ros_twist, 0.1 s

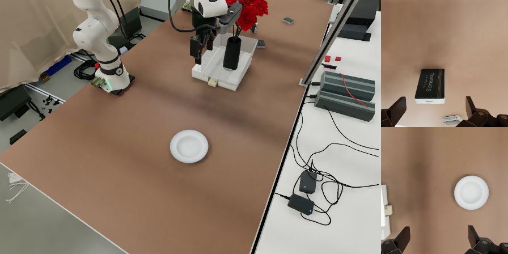R 586 -579 426, 3 -1 -100, 0 -100 1, 88. L 486 403 92, 43 43 -79, -69 73 2, 88. Camera 855 -1141 872, -30 50 -81, 87 49 -2

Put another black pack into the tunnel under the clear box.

right_twist: {linear: {x: 0.000, y: 0.000, z: 0.000}, angular: {x: 0.00, y: 0.00, z: 0.00}}
right_gripper: {position: 0.088}
left_twist: {linear: {x: -0.001, y: 0.005, z: -0.001}, angular: {x: 0.00, y: 0.00, z: 0.00}}
left_gripper: {position: 0.088}
